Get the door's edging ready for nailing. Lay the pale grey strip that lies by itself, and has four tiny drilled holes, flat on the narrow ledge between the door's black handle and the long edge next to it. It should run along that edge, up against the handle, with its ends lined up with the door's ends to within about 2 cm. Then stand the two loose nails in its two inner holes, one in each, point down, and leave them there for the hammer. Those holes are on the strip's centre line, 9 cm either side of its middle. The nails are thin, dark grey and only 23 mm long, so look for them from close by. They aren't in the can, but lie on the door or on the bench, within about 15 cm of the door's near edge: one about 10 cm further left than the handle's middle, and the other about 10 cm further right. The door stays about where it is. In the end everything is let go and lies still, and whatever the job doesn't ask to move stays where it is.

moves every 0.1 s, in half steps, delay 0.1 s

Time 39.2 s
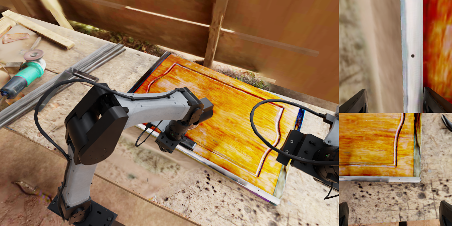C556 R572604293514592537586508450088 L498663329473596505550510586053

R473558556491558525490 L513428516504508483500
R471558555492560523493 L500420496492516481500
R471558555490560523490 L483434468481528480496
R468558554492560523494 L476454445472536479500
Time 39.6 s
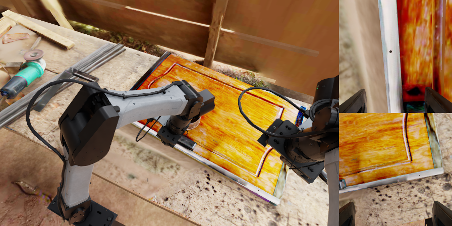C556 R566613302509595529570515430075 L501656333480597511554502584055

R470558553491560525490 L466484421466542479491
R468556554493558525493 L467502412464544476493
R467554557493558525490 L471510408463546474490
R462550561493556525493 L477508410466546469493
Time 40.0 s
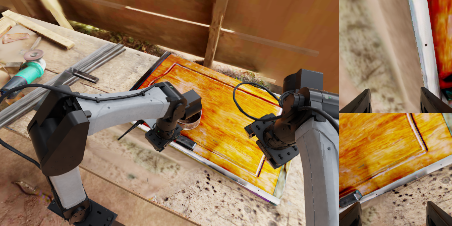C556 R560623310503598521548517414063 L493655323487599501569509572045

R473530545497542519500 L494498438474534472500
R471530546497540519493 L495500435475534471493
R467534546497542520494 L493502429473536470493
R472526537496534517500 L490502439478528477500
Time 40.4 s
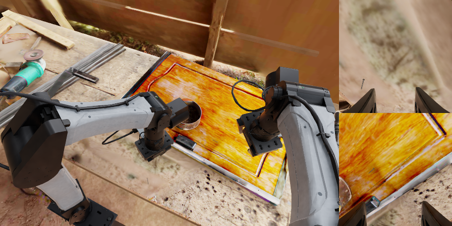C556 R556629317498598518527518405054 L488658313495599491581509558036

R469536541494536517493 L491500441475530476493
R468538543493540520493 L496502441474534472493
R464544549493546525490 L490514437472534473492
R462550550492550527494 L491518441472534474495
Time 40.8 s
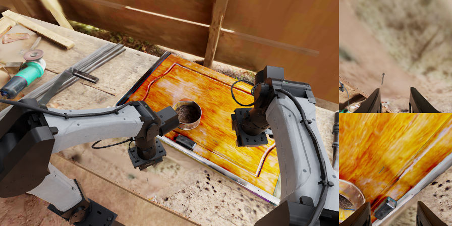C556 R552635323492598516508517402044 L484662305500598481590508544027

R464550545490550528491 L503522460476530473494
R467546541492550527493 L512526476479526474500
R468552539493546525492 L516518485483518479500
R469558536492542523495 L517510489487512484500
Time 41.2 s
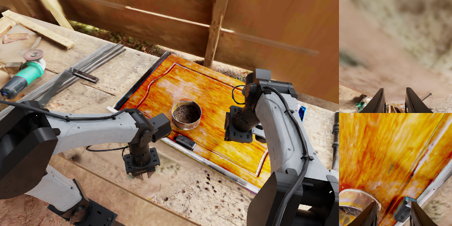C556 R547643330483597515483512402033 L481667300504596473595505531021

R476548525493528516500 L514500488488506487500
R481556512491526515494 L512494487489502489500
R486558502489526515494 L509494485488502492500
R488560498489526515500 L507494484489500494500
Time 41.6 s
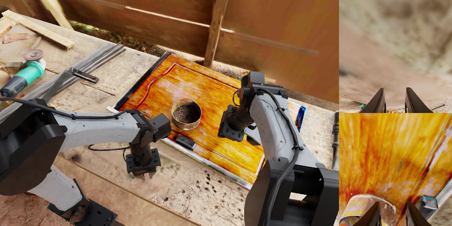C556 R545649334478596517467509406026 L483668300506596472596501527021

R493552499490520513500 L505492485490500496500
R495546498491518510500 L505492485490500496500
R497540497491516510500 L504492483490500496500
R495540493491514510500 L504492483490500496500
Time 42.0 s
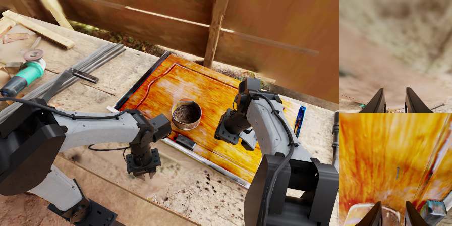C556 R543654335474595518459506409024 L483668300507596472596501526021

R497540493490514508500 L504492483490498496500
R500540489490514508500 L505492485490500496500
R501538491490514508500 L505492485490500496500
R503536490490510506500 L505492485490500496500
